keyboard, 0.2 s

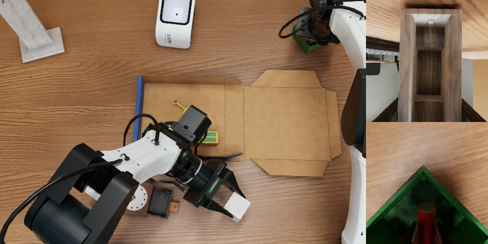R 289 872 524, 10 94 32, 96 -1 -29, 13. L 72 828 104, 73 45 -51, 57 0 82, 40. Camera 905, -4 95 32, 100 4 0

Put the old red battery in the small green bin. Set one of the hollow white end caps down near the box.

R> a1 x7 L> x11
